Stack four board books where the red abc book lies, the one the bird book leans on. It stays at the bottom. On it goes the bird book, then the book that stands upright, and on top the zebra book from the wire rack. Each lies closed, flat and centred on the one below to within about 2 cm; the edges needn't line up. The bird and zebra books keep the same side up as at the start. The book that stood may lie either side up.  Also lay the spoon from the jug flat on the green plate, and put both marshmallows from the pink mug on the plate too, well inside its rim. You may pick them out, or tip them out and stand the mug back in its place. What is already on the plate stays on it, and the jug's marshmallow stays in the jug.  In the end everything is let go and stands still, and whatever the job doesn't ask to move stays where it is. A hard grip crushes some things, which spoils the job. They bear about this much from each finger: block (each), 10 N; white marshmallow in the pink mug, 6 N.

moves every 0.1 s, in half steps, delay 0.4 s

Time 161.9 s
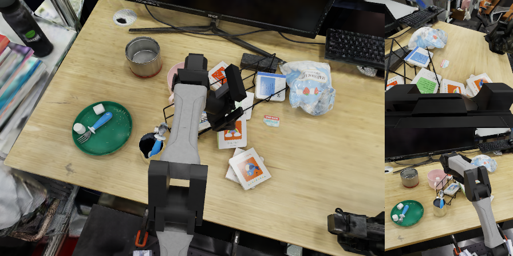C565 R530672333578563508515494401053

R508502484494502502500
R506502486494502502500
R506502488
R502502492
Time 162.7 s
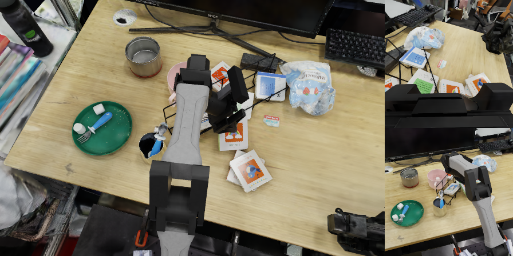C565 R531672331577563505513492401053

R496502502
R496502502
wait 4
R498496502
R498490502
R498472512506498500500
R499458522512498500500
R499444532520494501500
R499436536522490501500
R499442530518478500500
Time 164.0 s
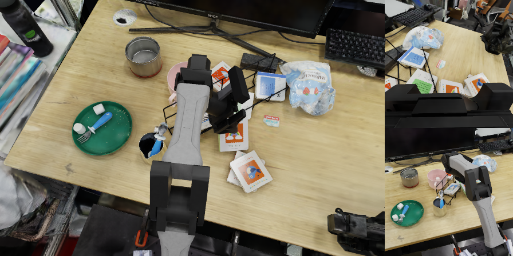C565 R531671330577563504513491401053

R501436532520468501500
R503450524516458502500
R507468520510450504500
R510488516506444504500
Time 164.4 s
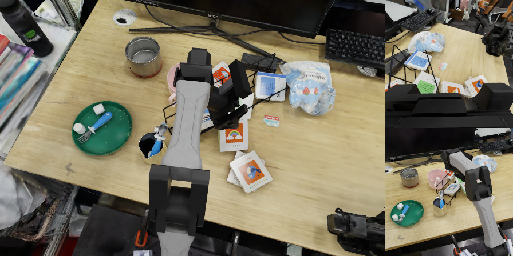C565 R531666332577563508516494401053

R508502516502442504500
R506504516500440504500
R503498520502438504500
R502492516504438504500
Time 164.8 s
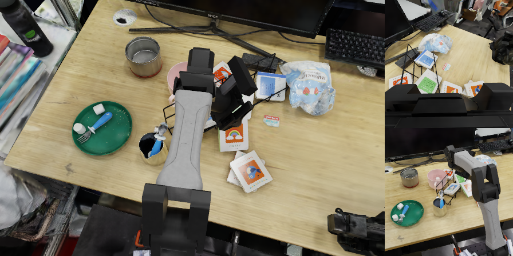C565 R531660329572566522534495406053

R502490512504438502500
R502490510502438502500
R502494508502438502500
R500498504500438504500
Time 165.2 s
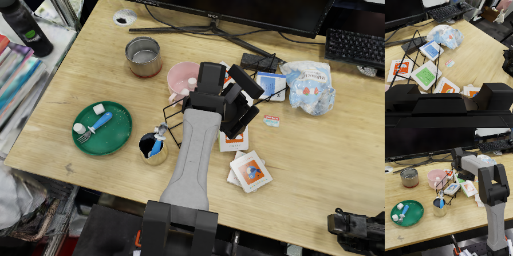C565 R532664325561572534557490419053

R500502498498438504500
R498502498498438504500
R498502496498436504500
R496504494498436504500
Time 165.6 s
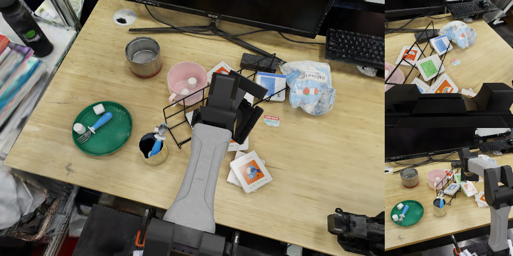C565 R532665321546576545578490438053

R496506492496436506500
R496508488496438506500
R492512482492438506500
R493514476490438506500
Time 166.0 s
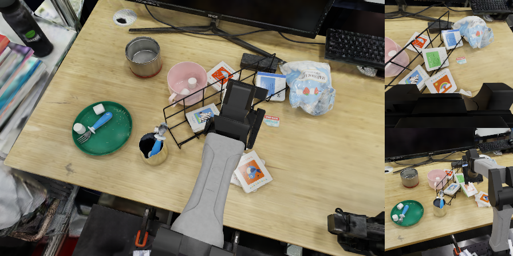C565 R534667317530581550592491461053

R491514476490438508500
R493512476490438508500
R497510480490438508500
R498516482490438508500
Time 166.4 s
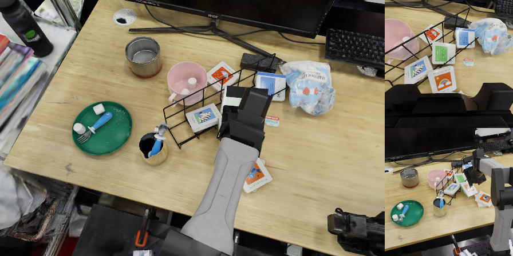C565 R535668314512584553599493488053

R496526482488438510500
R497534480486442510500
R497536480488446510500
R498538492492456506500
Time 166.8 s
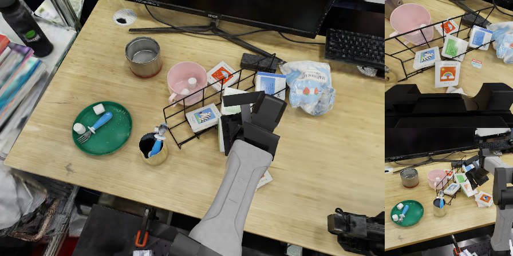C565 R536667309495587549599497516053

R500540504496466504500
R500548514498478502500
R499554522500488500500
R501546520502494500500
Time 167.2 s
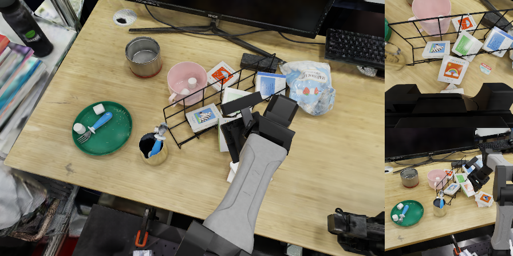C565 R537669306480589541591502540053

R499546524
R499548524
R497554524
R497550522
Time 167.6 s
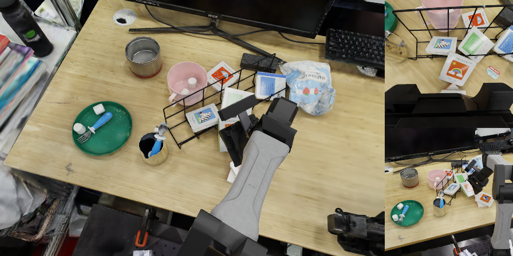C565 R537673306475590536587505549053

R495548524
R493546524
R491544524
R489546524
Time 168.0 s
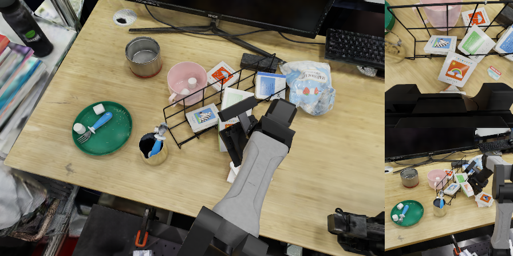C565 R537675306475590537587504549053

R489546524
R490542520
R492538516
R494536516
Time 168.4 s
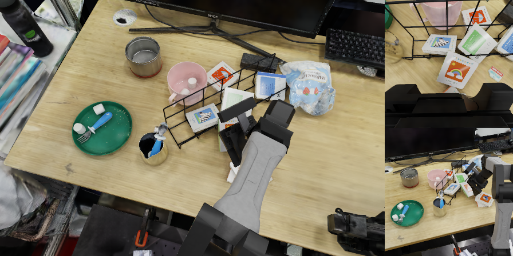C565 R537677307475589537587504549053

R494534516
R494534516
R494534514
R494528512
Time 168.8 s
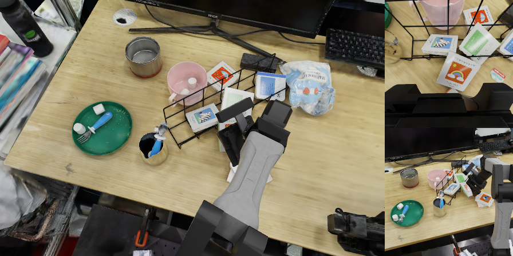C565 R537678308475589537586504550053

R498518510
R502504510
R504496508
R502496502
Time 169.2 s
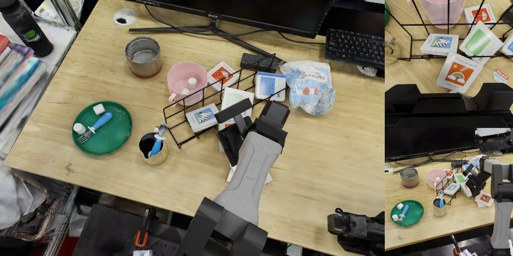C565 R536681308474589537586504550053

hold
hold
hold
R498498500
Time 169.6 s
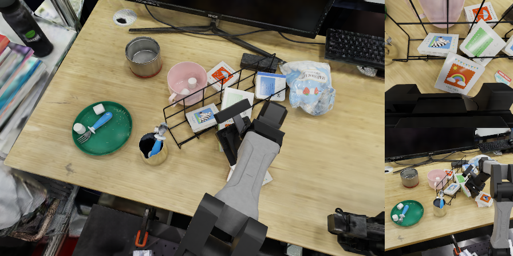C565 R536683310475589538586503550053

R498500502
R496500504500500502500
R494502508
R492502512502500504500
R492504514504498504500
R492502518506498504500
R489500522510498504500
R487500526512500504500
R487502528512498506500
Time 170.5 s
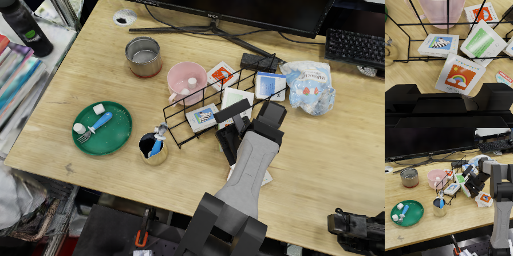C565 R535683310474589538586504550053

R485504526512498506500
R481506526512498506500
R481508522512498506500
R482510520510496506500
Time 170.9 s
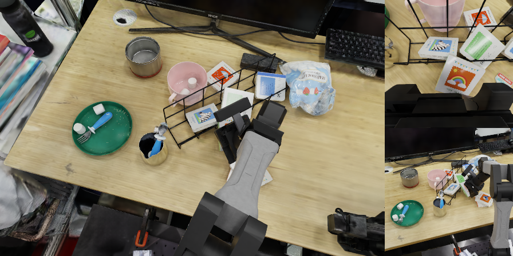C565 R535683312473587540587504550053

R482510518508496506500
R482512514506496506500
R482514510504496504500
R484514506502496504500
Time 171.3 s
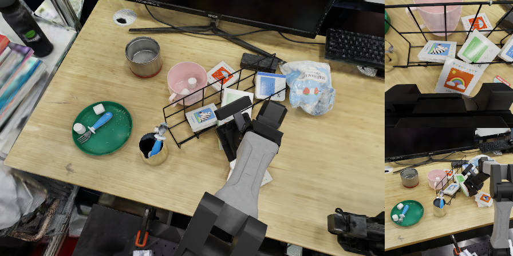C565 R534683314472585544587503549053

R484514506502496504500
R484514506502496504500
R482514506502496504500
R484514506502496504500
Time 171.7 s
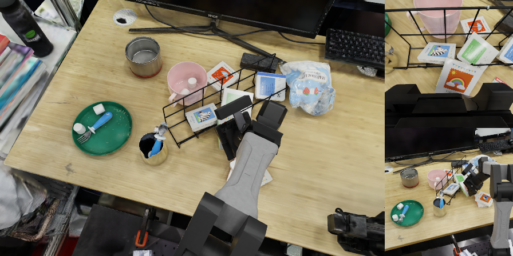C565 R534683315471584546587503549053

R484514506502494504500
R484514506502494504500
R484514506502494504500
R484514506502494504500
R484514506502494504500
R484514506502494504500
R484514506502494504500
R484514504502496504500
R484514502
R486514500
R486514500
R486514500
R488510496
R488506492494496502500
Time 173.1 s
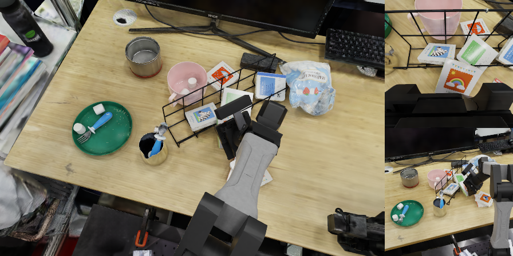C565 R534683316471583547587503549053

R492500488492498502500
R496494484490498500500
R501494478484498498500
R507494470478498495500
R515496462470500491500
R523500455466500485500
R529502453464502481500
R533502453465502479500
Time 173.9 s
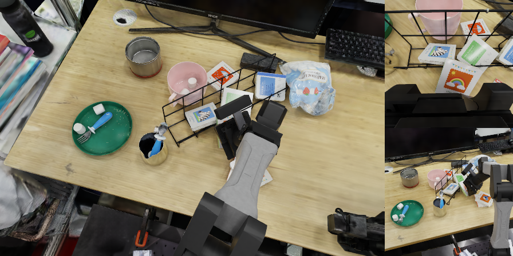C565 R533683316470583547587503550053

R533502465473502479500
R531502475480502482500
R527506479486502486500
R522510481488502488500
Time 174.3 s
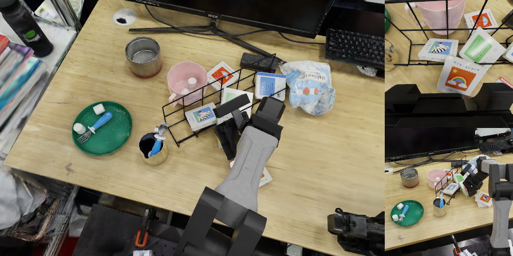C565 R534683313471588538586506550053

R522512481488502490500
R522516481488502490500
R520520481488502490500
R521520479488502490500
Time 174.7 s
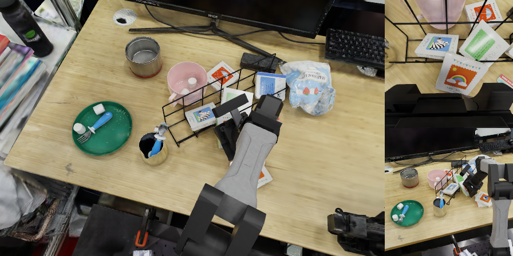C565 R535684313474590534586506550053

R521522477488502490500
R521520477488502490500
R519520476488502490500
R519522476488502490500
R519520476488502490500
R519520476488502490500
R519520476488502490500
R519520476488502490500
R519520476488502490500
R519520476488502490500
R519520476488502490500
R519520476488502490500
R519520476488502490500
R519520476488502490500
R517516476488502490500
R515510474488502492500
R513500476488504492500
R511490478490504494500
R510478480490504494500
R510466482490504494500
R512464484490504492500
R514462486492504492500
R520474487492504490500
R526484485492504488500
R528488483490504488500
R528492481490504488500
R528494481490504488500
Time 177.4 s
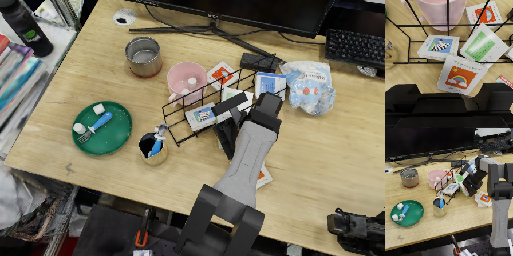C565 R534682313474591533586506551053

R529496479490504488500
R529494479490504490500
R527494479490504490500
R527494479490504490500
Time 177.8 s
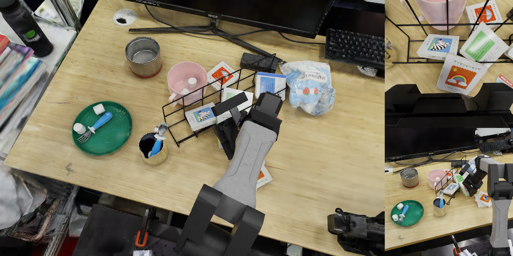C565 R534682312474591533586506551053

R525494479490504490500
R527494479490504490500
R525494479490504490500
R520494483492504492500
R514492488494502494500
R512492494
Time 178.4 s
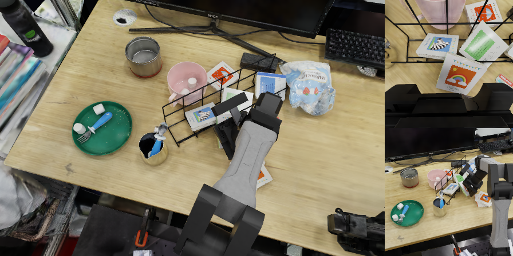C565 R535682312475591532586505550053

R510492500
R506494500
R504498500
hold
